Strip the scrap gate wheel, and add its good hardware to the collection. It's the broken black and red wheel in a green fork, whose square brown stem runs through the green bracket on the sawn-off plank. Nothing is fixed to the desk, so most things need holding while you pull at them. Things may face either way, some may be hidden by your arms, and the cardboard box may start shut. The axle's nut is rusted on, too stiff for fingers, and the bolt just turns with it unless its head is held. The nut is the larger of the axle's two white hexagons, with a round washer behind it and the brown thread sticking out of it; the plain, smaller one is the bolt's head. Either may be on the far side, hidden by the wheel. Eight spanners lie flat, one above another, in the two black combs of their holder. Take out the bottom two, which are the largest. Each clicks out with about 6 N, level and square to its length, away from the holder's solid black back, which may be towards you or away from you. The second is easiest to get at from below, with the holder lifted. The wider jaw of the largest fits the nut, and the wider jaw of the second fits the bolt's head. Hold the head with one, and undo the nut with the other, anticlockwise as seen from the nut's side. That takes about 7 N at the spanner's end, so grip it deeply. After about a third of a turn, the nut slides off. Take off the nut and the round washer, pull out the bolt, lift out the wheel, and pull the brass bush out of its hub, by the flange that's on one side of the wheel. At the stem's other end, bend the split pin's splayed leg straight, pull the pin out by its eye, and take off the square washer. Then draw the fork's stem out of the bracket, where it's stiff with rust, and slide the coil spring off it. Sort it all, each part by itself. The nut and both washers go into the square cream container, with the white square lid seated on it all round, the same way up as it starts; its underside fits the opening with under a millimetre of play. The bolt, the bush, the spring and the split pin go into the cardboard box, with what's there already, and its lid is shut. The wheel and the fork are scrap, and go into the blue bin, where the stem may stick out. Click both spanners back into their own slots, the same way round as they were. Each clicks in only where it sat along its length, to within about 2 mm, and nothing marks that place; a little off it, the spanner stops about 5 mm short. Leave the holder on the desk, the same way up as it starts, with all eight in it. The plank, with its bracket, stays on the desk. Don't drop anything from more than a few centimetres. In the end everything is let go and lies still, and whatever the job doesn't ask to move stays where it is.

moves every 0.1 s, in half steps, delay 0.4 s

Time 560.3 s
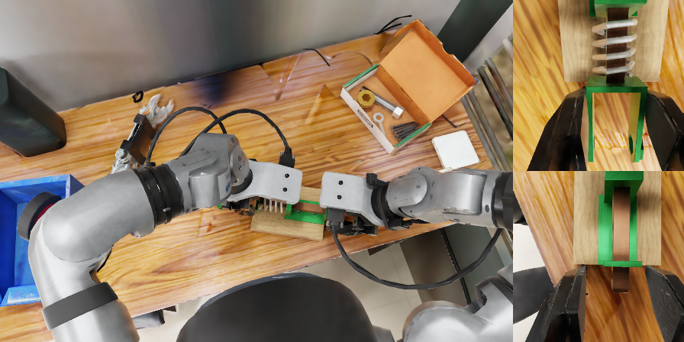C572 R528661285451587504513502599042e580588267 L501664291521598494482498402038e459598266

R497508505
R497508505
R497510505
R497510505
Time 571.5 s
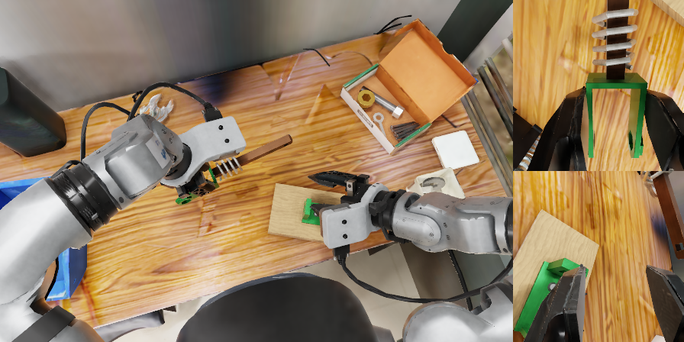C572 R519650290430561537486437577043e582588263 L483650297525596507539497408038e448590257

R472490511531486506500e490520520
R473484516533486509500
R471482515531484508500
R477488510528486505500
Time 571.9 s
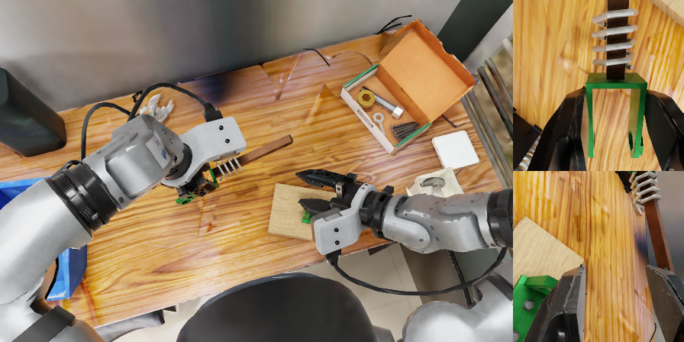C572 R515649290424552539482426565043e580590268 L483649297525596507539497408038e448590257

R481490509524490504500
R483490508522490504500
R483492508521492506500
R483490508521492506500
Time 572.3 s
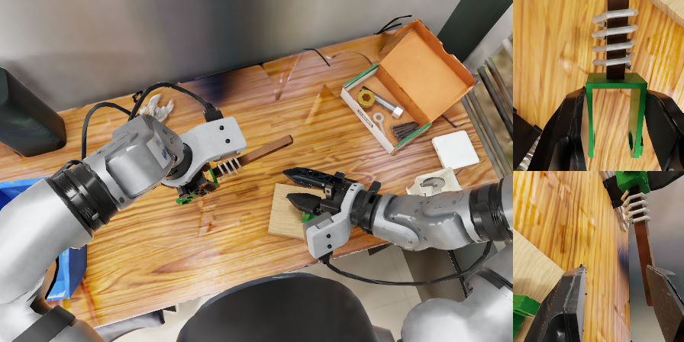C572 R510649292419542540481416551043e578593272 L483649297525596507539497408038e448590257

R484492506519492505500
R485490508518492503500
R488492507516492502500
R493492504512494503500
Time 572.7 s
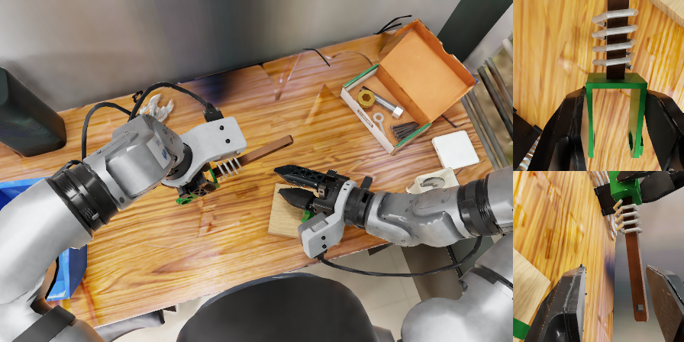C572 R507648292416536540481410540043e576595275 L483649297525596507539497408038e448590257

R491492504512494503500
R489492503512494503500
R487492503514494504500
R488492505515494504500
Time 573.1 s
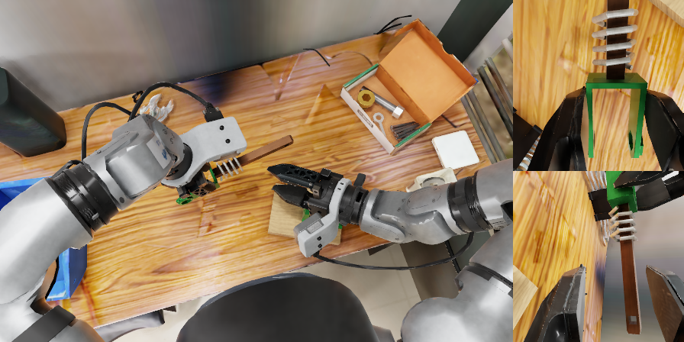C572 R505648293414531539481407532043e574597276 L483649297525596507539497408038e448590257

R488492505515494504500
R488490507515494504500
R488490505515494504500
R488492505516494502500
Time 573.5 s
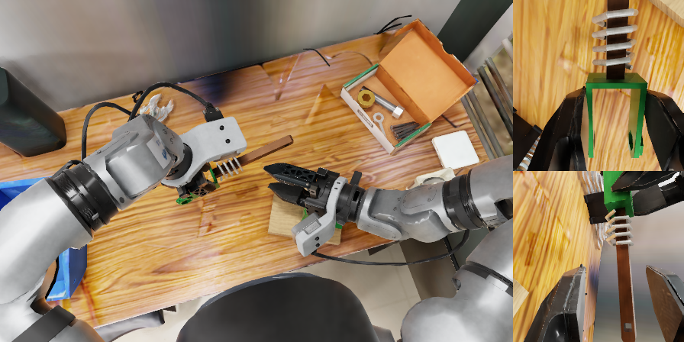C572 R504648294412528538482406527043e573597277 L483649297525596507539497408038e448590257

R491492504514494502500
R493492504512496503500
R495492503508496502500
R495494503
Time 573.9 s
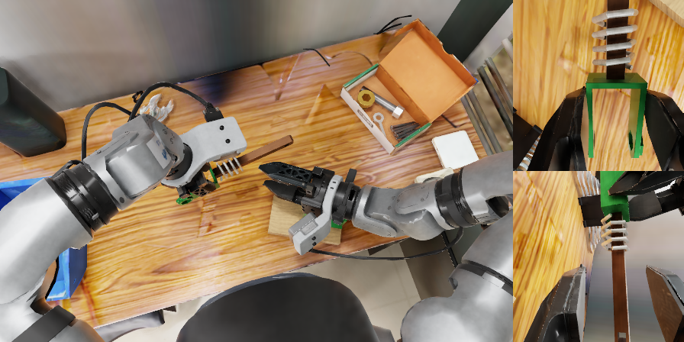C572 R502647294410524537483404520043e572599279 L483649297525596507539497408038e448590257

R498492501
R496492501
R496492501
R496492501
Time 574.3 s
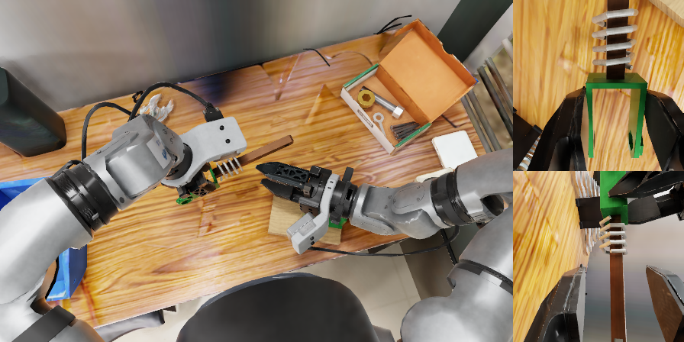C572 R501647295410522536483403516043e571599279 L483649297525596507539497408038e448590257

R496492501
R496492501
R496492501
R496492501
R498492499
R498494499
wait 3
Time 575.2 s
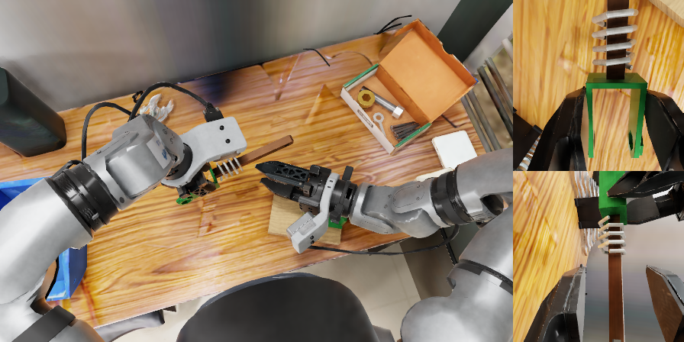C572 R501647295409521536483403515043e571599279 L483649297525596507539497408038e448590257

R488500505
R481504509498500499500
R474506512
R479506515496504499500
R480506513
R484506514
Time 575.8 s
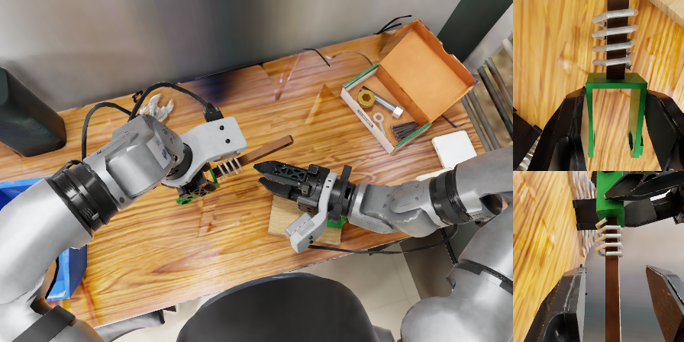C572 R500647295409521535483402514043e570600280 L483649297525596507539497408038e448590257

R484506514
R486504513
R487504511498502499500
R491504510
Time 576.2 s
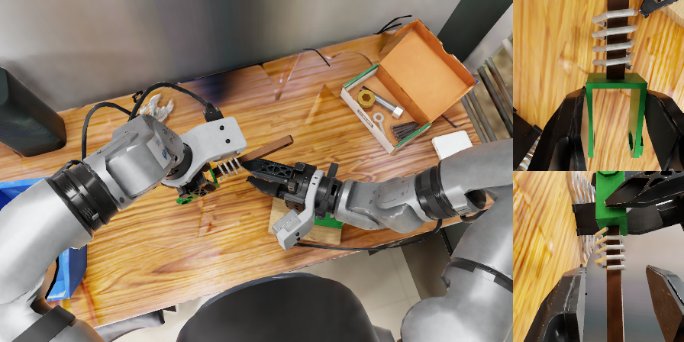C572 R496647296409522535483403516043e567601282 L483649297525596507539497408038e448590257

R492502508
R492502508
R490502506
R488502507
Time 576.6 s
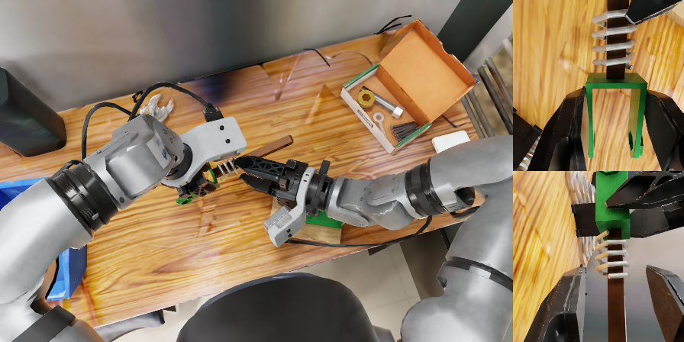C572 R493648297409522535483403516043e565602283 L483649297525596507539497408038e448590257

R490502508
R489502510
R491502510
R489502510
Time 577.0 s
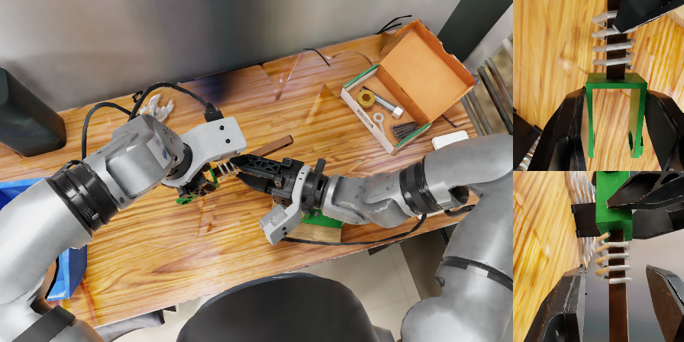C572 R491649298409522535483403517043e564603284 L483649297525596507539497408038e448590257

R491502510
R489502510
R489502510
R492500508
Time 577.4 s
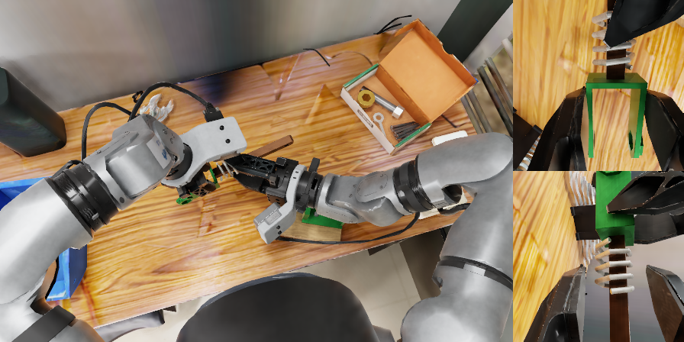C572 R490649298409522534483403517043e562603284 L483649297525596507539497408038e448590257

R498500508
R500500506
R500500506
R499500504
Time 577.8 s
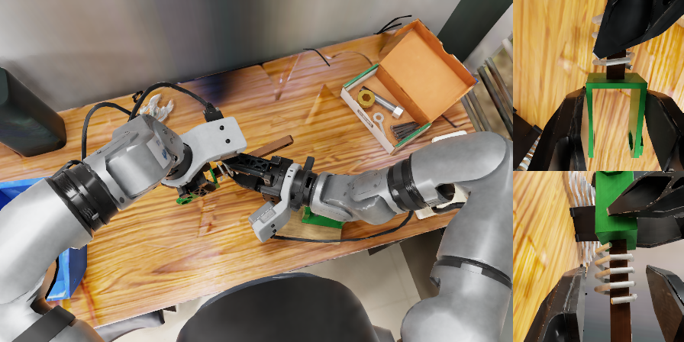C572 R488649299409522534483403517043e561604285 L483649297525596507539497408038e448590257

hold
hold
hold
hold
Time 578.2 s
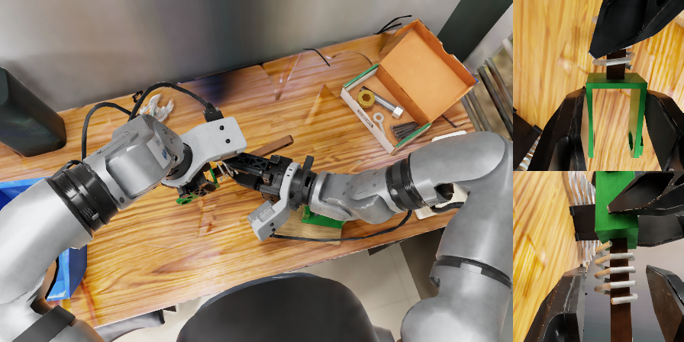C572 R488650299409522535483403517043e561604285 L483649297525596507539497408038e448590257

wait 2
R501500502500500500460
R501500502500500500460
R500500500498500499471
R500500500498500499472
R500500500500500500473
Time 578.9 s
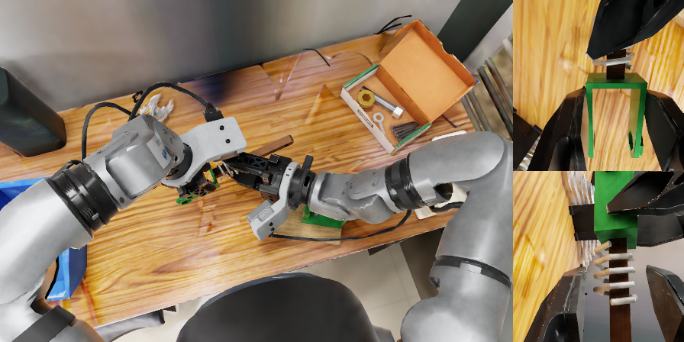C572 R488649299409522535483403517037e561604285 L483649297525596507539497408038e448590257

R500498500500500500473
hold
hold
hold
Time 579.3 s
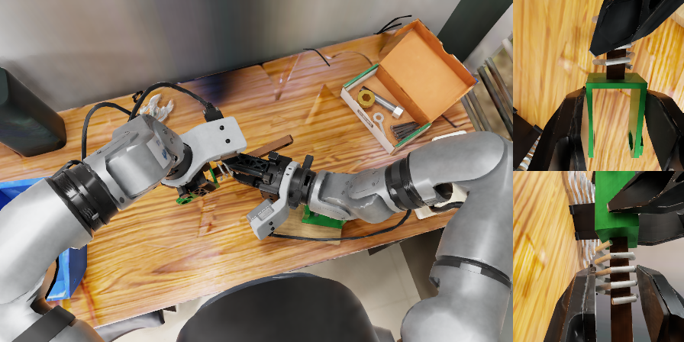C572 R488650300409523535483403517029e561604285 L483649297525596508539497408038e448590257

hold
R511498505 L490500497
R522496510 L483500493
R526498511 L480502490
R528500512 L475504491
R530502512 L475504491
R530502512 L475504491
R527502509 L476504489
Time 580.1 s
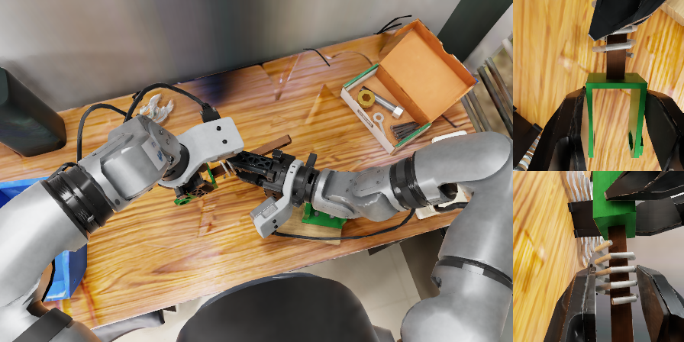C572 R489649300409522536483403518029e562603284 L482649297526596508539497408038e447590256

R527502509 L477504492
R527504509 L479504492
R525504509 L481504493
R521504508 L483504493
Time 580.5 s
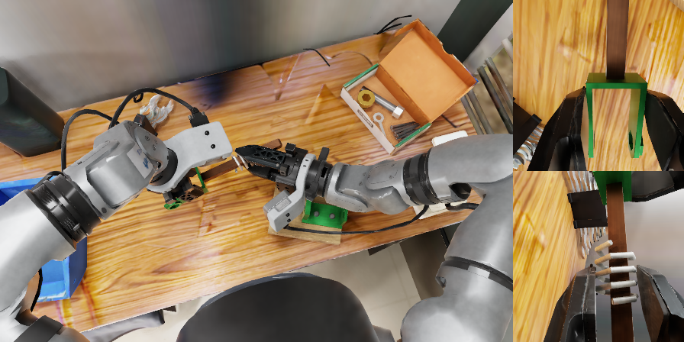C572 R494648302409522535484403518029e565602283 L478649295526596508539497408038e444590254

R521504508 L483504493
R521504508 L485504494
R519506507 L485504494
R519506507 L486504496
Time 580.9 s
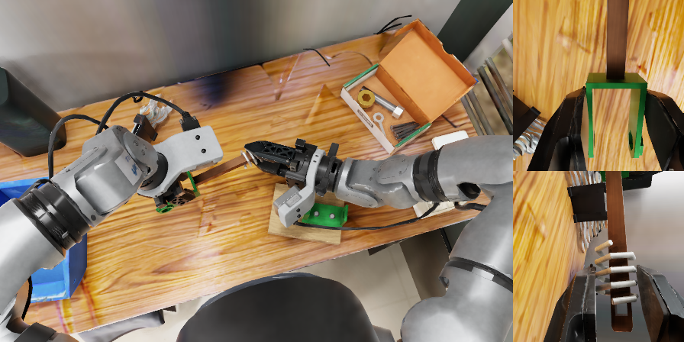C572 R497648304409521535484403518029e567601282 L475649294526596508539497408038e442590252

R517506507 L486504496
R517506507 L488504497
R515506506 L489504495
R517506507 L489504495
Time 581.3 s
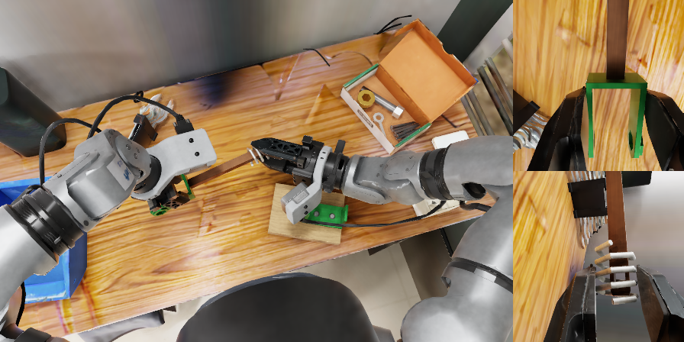C572 R499648305409521535484403518029e568600281 L473649293526596508539497408038e441590251

R517506507 L489504495
R519506507 L489504495
R519506507 L489504495
R519506507 L487504494
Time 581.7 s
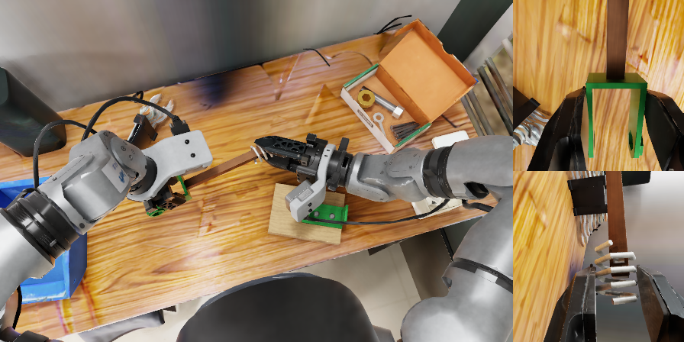C572 R501648306409521535484403518029e568600281 L472650292526596508539497408038e441590250

R517504505 L487504494
R515504504 L487506494
R514504504 L491506495
R510504503 L495504497
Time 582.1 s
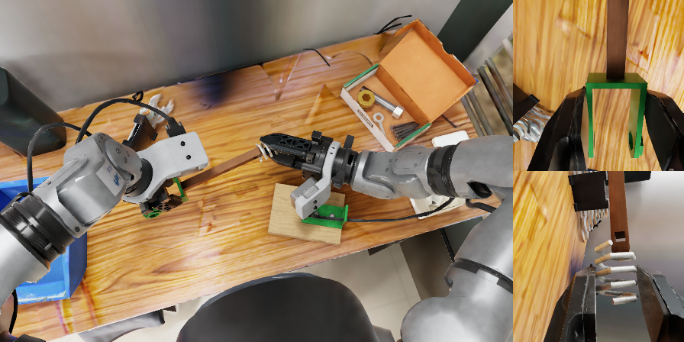C572 R503648307409522535484403518029e569600281 L471649292526596508539497408038e440590249

R508504502 L495506497
R508504502 L495504497
R508504502 L495504497
R508504502 L495504497
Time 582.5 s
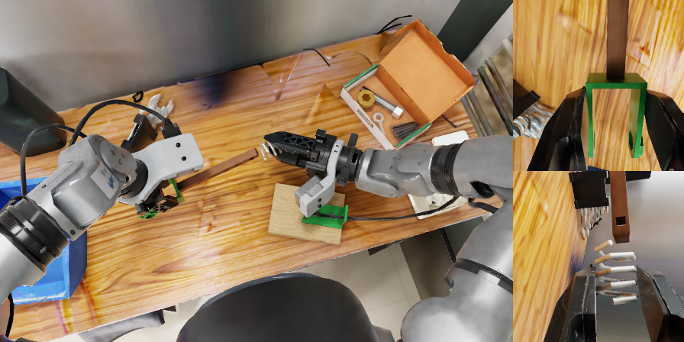C572 R504648307409522535484403518029e569599280 L470650292526596508539498408038e439590248

R506504502 L497504497
R508504502 L496504499
R506504502 L496504499
R504504501 L496504499
R504504501 L496504499
R504504501 L497504497
R504504499 L496504499
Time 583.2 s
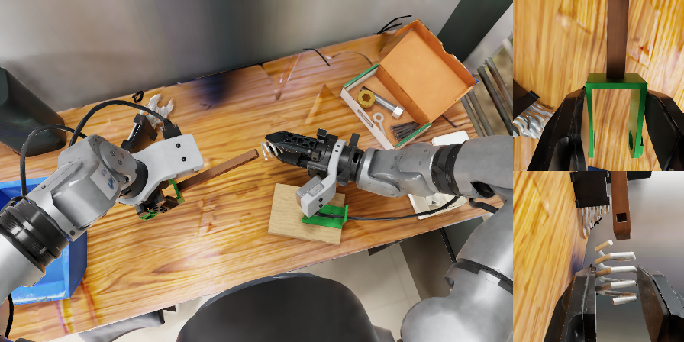C572 R504648307409522535483403518029e569599280 L470650291526596508539497408038e439590248

R502504499 L496504499
R502504499 L496504499
R504504501 L498504499
R504504501
R502504499
R502504499
R502504499
R504504501
R504504501
R502504499
R502504499
R502504499
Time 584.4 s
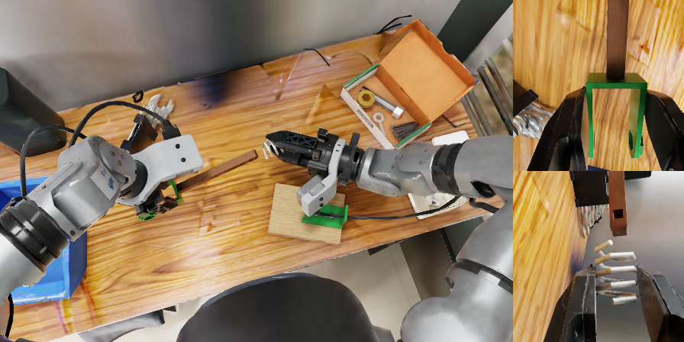C572 R505648308409522535483403518029e569599280 L469650291526596508539497408038e439590247

R504504501
R508504502496504501490 L489498495504496499490
R514504504491508502490 L478496490506492500490
R517504505487510501490 L471494486508488500490
R521506508485512500490 L473494485506488500490
R517508505483510502490 L473494485507488498490
R517506505485510502490 L476494483507488498490
R519508507485510502490 L475494485509488498490
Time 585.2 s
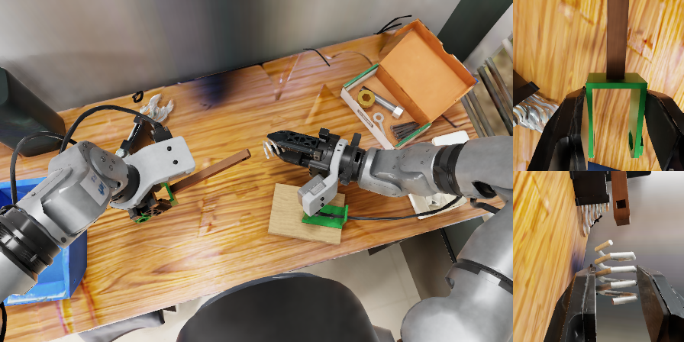C572 R506648308410522537484403519029e570599280 L467650290526596511542499409038e437590245

R521508508485512500490 L476494483507488498490
R519508507485512500490 L473494485507488498490
R521508508485512500490 L475494485507488498490
R519508505485512502490 L477494486509490498490
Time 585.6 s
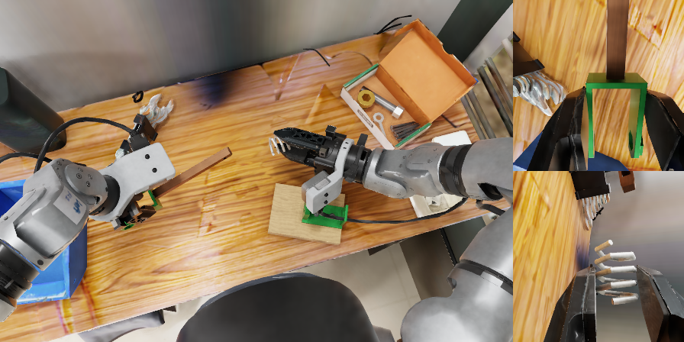C572 R508648309411524539487405527029e571599279 L461649288524595518549504413038e434590238

R519506505485512502490 L475494485509490498490
R521508508485512502490 L475494487509490498490
R519508505483510502490 L473496486508488500490
R517508505483510502490 L473496486508488500490
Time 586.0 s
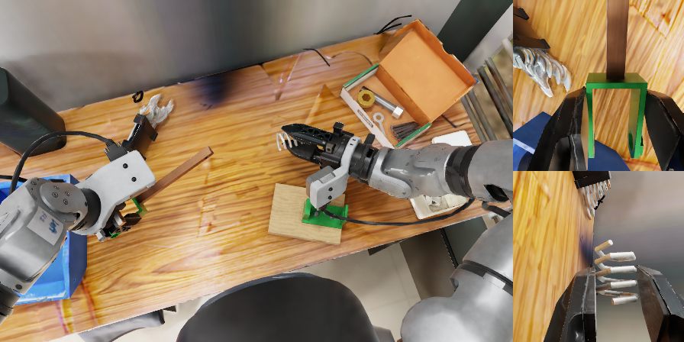C572 R510648311414526543489407534029e572598278 L455648286524594524557507418038e432590232

R521506508485512500490 L473496486509488498490
R521506508485512500490 L473496486509490498490
R521506508485512500490 L475498487508490500490
R519506507485512502490 L475498485506490500490
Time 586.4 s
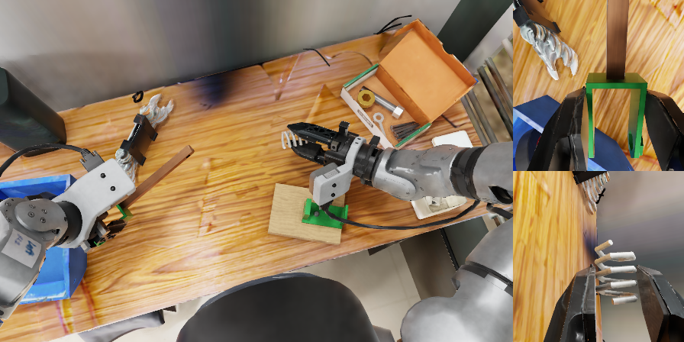C572 R513648311415528545493410543029e573598277 L450646283522593530563510423038e431591225

R519504507487512503490 L475498485506490500490
R519504507487512503490 L471498484507488498490
R519506507485512502490 L473498485507490498490
R519506507485512502490 L475498485507490498490
